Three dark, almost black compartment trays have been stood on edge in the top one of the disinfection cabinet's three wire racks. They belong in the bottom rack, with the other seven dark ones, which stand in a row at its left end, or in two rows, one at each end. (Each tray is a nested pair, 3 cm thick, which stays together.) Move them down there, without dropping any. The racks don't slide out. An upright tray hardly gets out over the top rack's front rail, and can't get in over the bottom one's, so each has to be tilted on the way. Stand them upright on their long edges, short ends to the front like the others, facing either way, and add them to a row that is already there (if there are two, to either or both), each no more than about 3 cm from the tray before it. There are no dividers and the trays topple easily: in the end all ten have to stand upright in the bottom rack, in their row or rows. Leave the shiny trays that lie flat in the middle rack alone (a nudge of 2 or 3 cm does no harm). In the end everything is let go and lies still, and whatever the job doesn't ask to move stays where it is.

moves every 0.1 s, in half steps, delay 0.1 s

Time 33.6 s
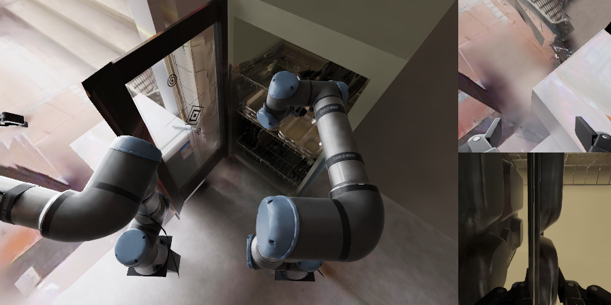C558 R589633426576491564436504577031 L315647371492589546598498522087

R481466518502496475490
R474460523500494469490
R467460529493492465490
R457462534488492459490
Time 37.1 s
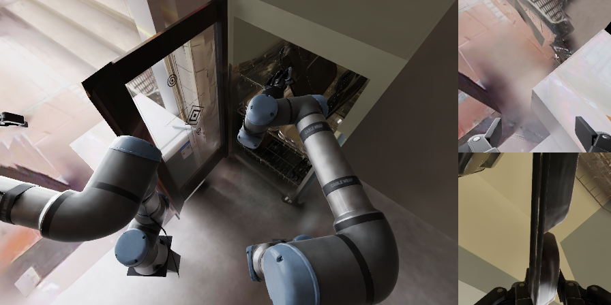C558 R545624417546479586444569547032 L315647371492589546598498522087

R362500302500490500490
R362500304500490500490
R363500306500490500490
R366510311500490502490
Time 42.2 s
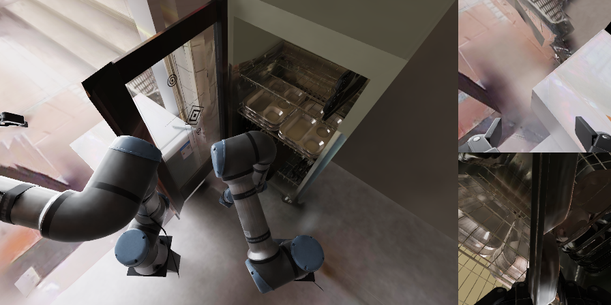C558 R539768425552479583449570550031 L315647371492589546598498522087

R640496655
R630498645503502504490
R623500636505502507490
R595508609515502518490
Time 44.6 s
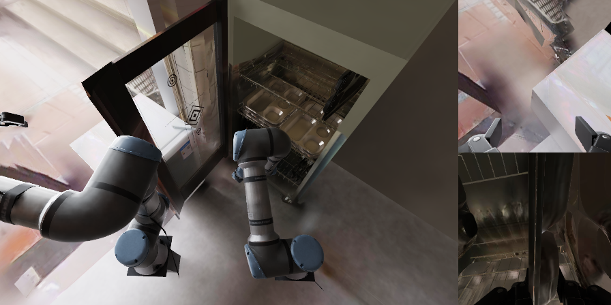C558 R563779451568474569427487567031 L315647371492589546598498522087

hold
R500502500500500500514
hold
hold
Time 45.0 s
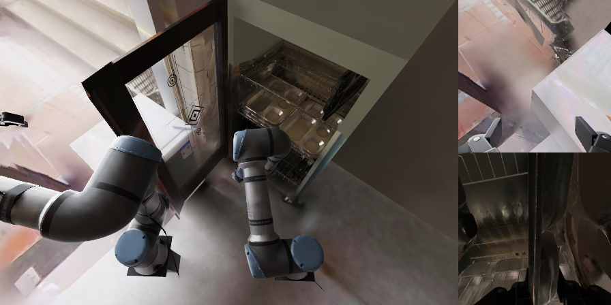C558 R562779451568474569427487567031 L315647371492589546598498522087

hold
hold
R500500500500500500490
R500500500500500500490
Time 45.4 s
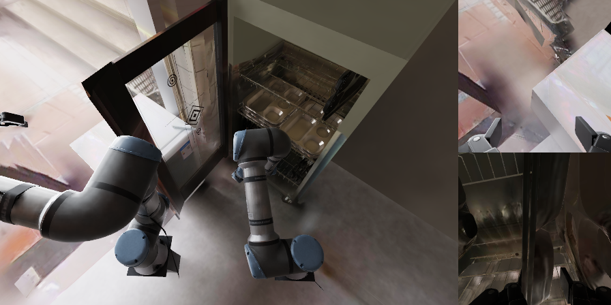C558 R562779451568474569427487567045 L315647371492589546598498522087

R500500500498500500490
hold
hold
hold
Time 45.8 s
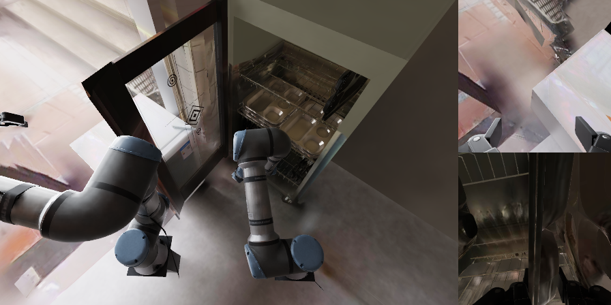C558 R562780451568474569427487567035 L315647371492589546598498522087

hold
R500496500
hold
hold
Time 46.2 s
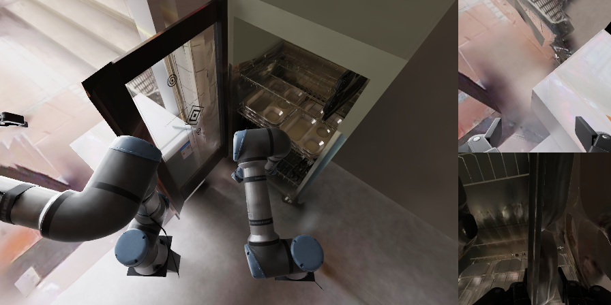C558 R563779451568475569427487567035 L315647371492589546598498522087

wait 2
R496500499
R493500497
R483502495498500498500
R474502493495500497500
R466502490493500495500
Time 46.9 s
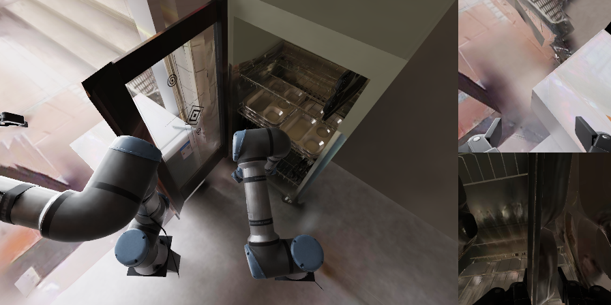C558 R561779450568475569427488567035 L315647371492589546598498522087

R457502488491500494500
R453502486488500492500
R451504487488500492500
R448504483488500492500
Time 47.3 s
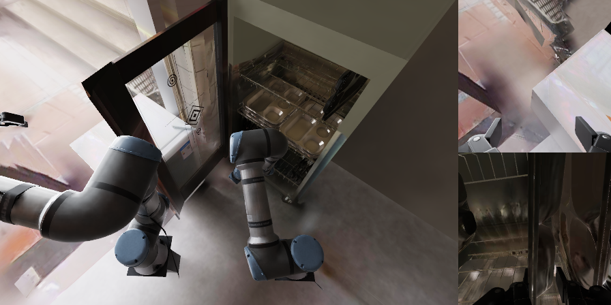C558 R556780449567476570427492568035 L315647371492589546598498522087

R447504479488500492500
R439504465491500494500
R432504450495500493500
R425502436499500494500
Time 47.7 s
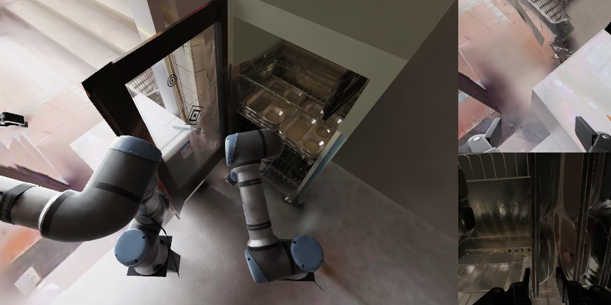C558 R550780446566477571427498568035 L315647371492589546598498522087

R423500425501500494500
R435504433
R449506442
R466506461
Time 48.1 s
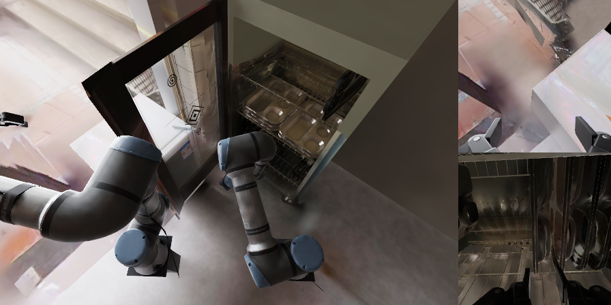C558 R541779438566475571427499568035 L315647371492589546598498522087

R479506475
R489506486
R495506493
R497506496
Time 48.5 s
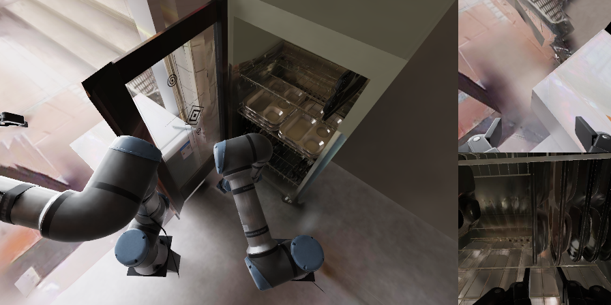C558 R539779435566475571427499568035 L315647371492589546598498522087

R499506496
R500506498
R500506498
R500506498
R500506498
R502506498
R502504498
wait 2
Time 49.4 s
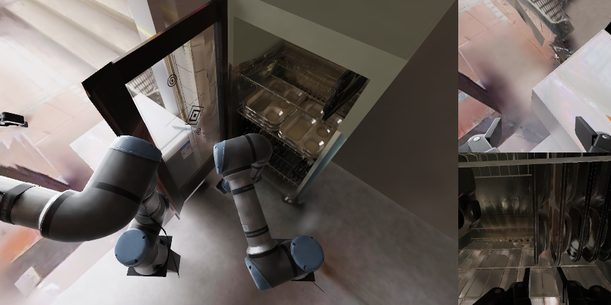C558 R538780435566475571427499568035 L315647371492589546598498522087

hold
R501492496
R502484491
R504452475
R505420462
R508376442498502502506
R513344426498504502506
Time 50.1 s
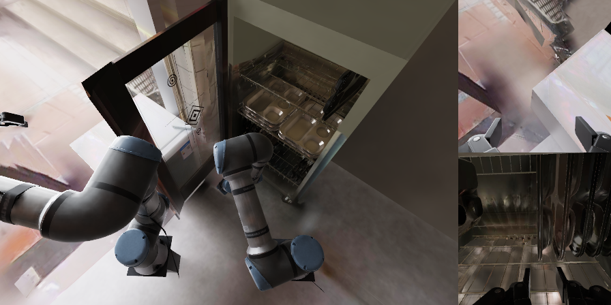C558 R539774431566475571427500568035 L315647371492589546598498522087

R521314417497504505508
R531294413495504505508
R543276415495504505500
R554264417495504505500
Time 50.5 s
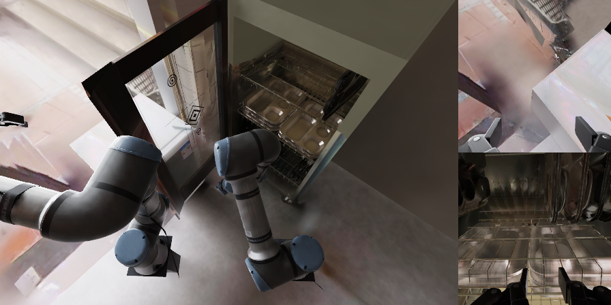C558 R542751422567477570428500569042 L315647371492589546598498522087

R564254419495504505500
R571250422493506507500
R576246425493506507500
R578246425493506507500
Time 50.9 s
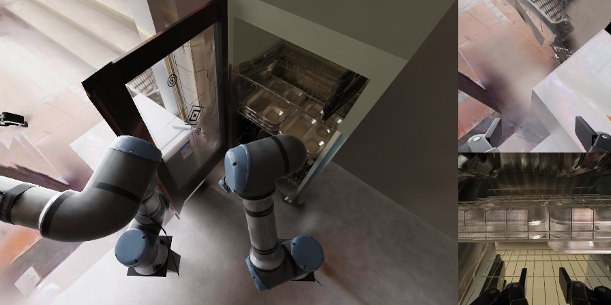C558 R550718412570481569429500571043 L315647371492589546598498522087

R580244424495506507500
R580244424495506505500
R580244426495504505500
R580244428495504505500
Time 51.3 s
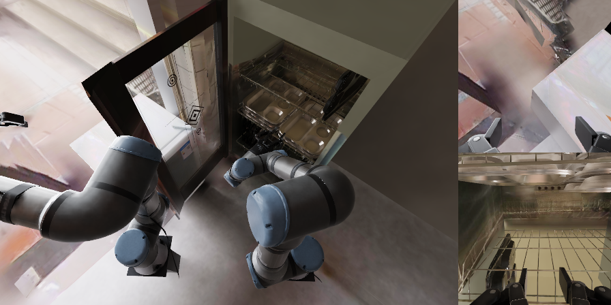C558 R558691405571485568431500572043 L315647371492589546598498522087

R584250436495504507500
R585258442495504507500
R587274454495504507500
R589288463495504505500
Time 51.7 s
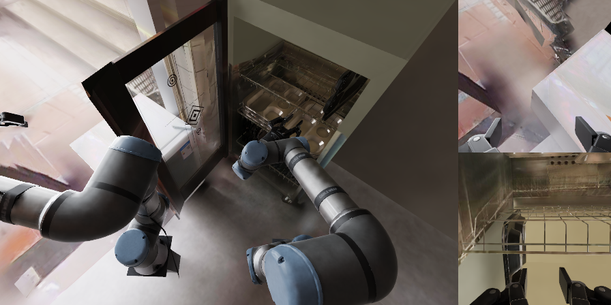C558 R570659398573488567432500574043 L315647371492589546598498522087

R583318475497504505500
R576342482497504505500
R561380489
R546412494
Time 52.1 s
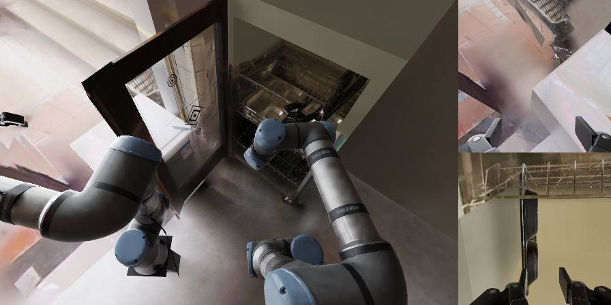C558 R578641396574491566433500574043 L315647371492589546598498522087

R530444495
R518466497
R510480498
R504488497
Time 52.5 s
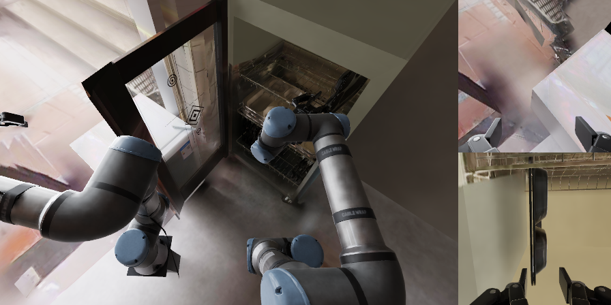C558 R581635395575491566434500575043 L315647371492589546598498522087

R502492498
R500494498
hold
hold
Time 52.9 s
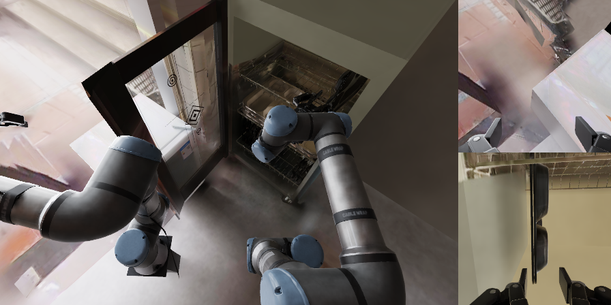C558 R582634395575491566434500575043 L315647371492589546598498522087

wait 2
R505500503
R510500508
R524500520
R536500532
R546502542
R556502549
R556502553
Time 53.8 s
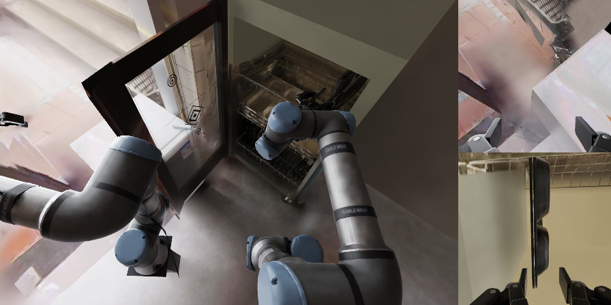C558 R586634399575491566434500575043 L315647371492589546598498522087

R559502554
R555502555498500498500
R551502554495500497500
R546502553495500497500
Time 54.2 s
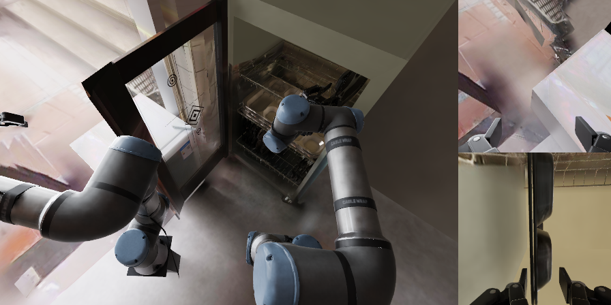C558 R593634405575491566434500575043 L315647371492589546598498522087

R544502551495500495500
R537500544
R529500535
R519500525498500498460
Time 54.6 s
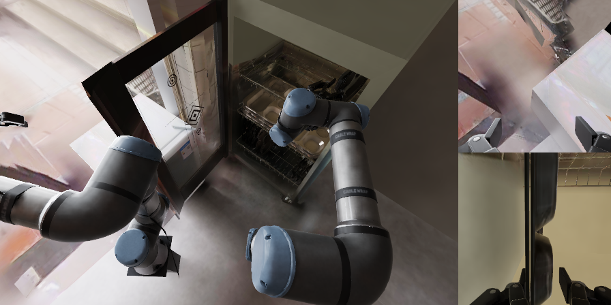C558 R598634411574491566434503575043 L315647371492589546598498522087

R511502516498500498460
R506502509498500500460
R503502506
R503502504498500500469
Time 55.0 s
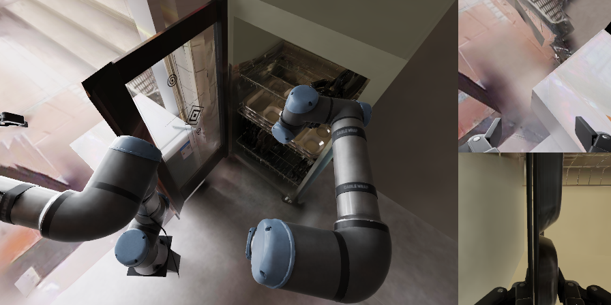C558 R599634412574491566434503575031 L315647371492589546598498522087

R502502502500500500469
R502502502500500500469
hold
hold
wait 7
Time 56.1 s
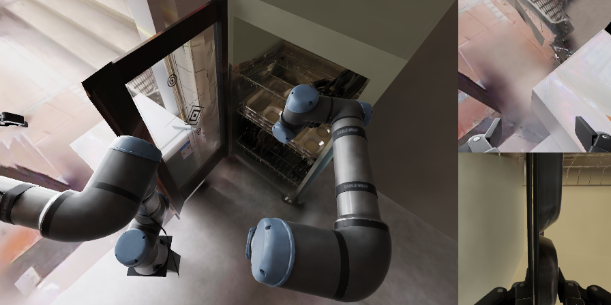C558 R599634413574491566434503575031 L315647371492589546598498522087

hold
R498500502500500498490
R495496505499500496490
R490486512500498488490
R483476517501498482490
R474466527501496473490
R468458534502496469490
